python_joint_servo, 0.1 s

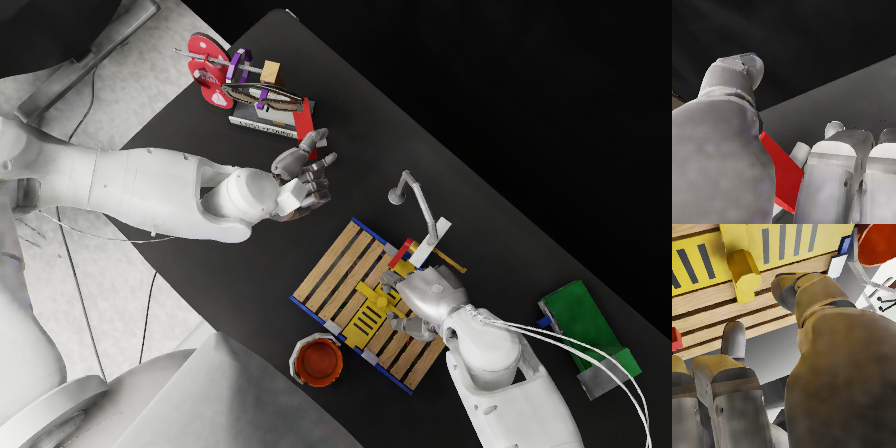R joints 94 -36 -30 92 -99 -2 15, 365 -8 118, -26 22 -94, -64 -77 0, 33, tips -44 -78 196, -39 -117 196, -19 -80 96, 0 -82 92, 20 -87 81. L joints 68 -67 -4 111 85 -20 34, 483 248 170, 99 -12 0, -3 -30 -95, 64, tips -51 65 200, -50 139 200, -17 78 100, 1 80 93, 21 83 84. Camera 261 25 998, 15 14 -98, 68 -73 0
right.servo_j([1.641, -0.631, -0.528, 1.610, -1.720, -0.033, 0.268])
right.gripper.move(0.033)
right.move_thumb(-0.044, -0.078, 0.196)
right.move_index(-0.039, -0.117, 0.196)
right.move_middle(-0.019, -0.080, 0.096)
right.move_ring(0.000, -0.082, 0.092)
right.move_little(0.020, -0.087, 0.081)
left.servo_j([1.182, -1.165, -0.072, 1.932, 1.482, -0.350, 0.596])
left.gripper.move(0.064)
left.move_thumb(-0.051, 0.065, 0.200)
left.move_index(-0.050, 0.139, 0.200)
left.move_middle(-0.017, 0.078, 0.100)
left.move_ring(0.001, 0.080, 0.093)
left.move_little(0.021, 0.083, 0.084)

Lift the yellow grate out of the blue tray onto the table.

right.servo_j([1.633, -0.623, -0.529, 1.599, -1.722, -0.041, 0.269])
right.gripper.move(0.036)
right.move_thumb(-0.043, -0.078, 0.196)
left.gripper.move(0.067)
left.move_index(-0.049, 0.138, 0.200)
